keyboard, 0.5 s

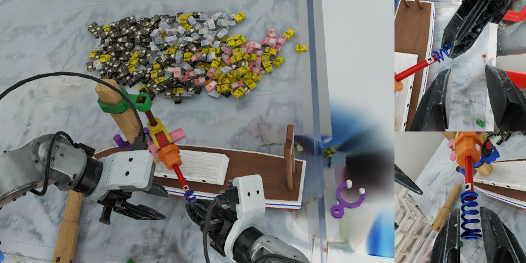R -126 571 261, -70 21 68, 60 69 41, 17. L -169 525 245, 63 78 -7, -13 1 -99, 29. Camera 717, -17 81 56, 98 21 0

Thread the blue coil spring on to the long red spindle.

R> a4 r2 w9 x17
